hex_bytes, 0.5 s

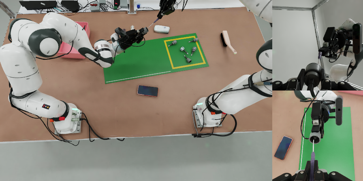R 137 566 621, -38 91 -18, -25 9 97, 10. L 51 658 597, 80 -58 13, -55 -81 -19, 32. Camera 1018, 1 95 31, 100 -1 0

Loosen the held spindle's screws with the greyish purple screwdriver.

80B82883D94A81FA98FF180A8027F87F2803E8CFFF
